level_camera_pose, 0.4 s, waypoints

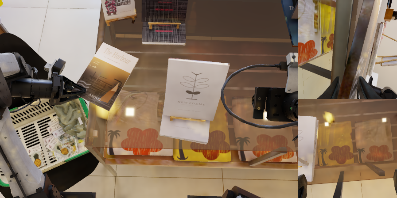R 300 574 228, 4 88 47, 100 -2 -4, 97. L -206 780 338, 91 40 9, 39 -91 12, 21. Camera 792, 1 93 37, 100 -1 0
R575644307504588547600498496097 L449695334591540509539409512021

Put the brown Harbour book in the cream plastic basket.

R575644307504588547600498496098 L444692337588547509547412505000
